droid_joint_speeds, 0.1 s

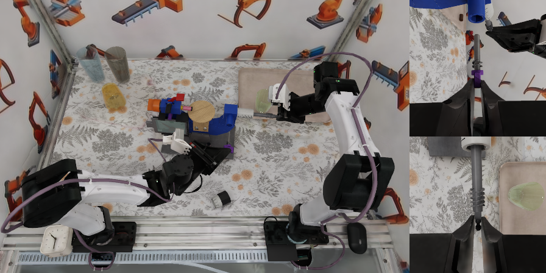R joints -5 88 79 -66 -41 -88, 328 -253 200, 26 63 -73, 96 -13 24, 8. L joints -70 82 33 40 -31 -80, 202 -71 203, 78 -61 -15, -2 -26 97, 8. Camera -172 7 954, 49 -2 -87, -1 -100 2

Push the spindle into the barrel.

[0.13, -0.04, -0.03, 0.09, 0.10, 0.14, 1.00, 0.00, 0.00, 0.00, 0.00, 0.00, 0.00, 1.00]
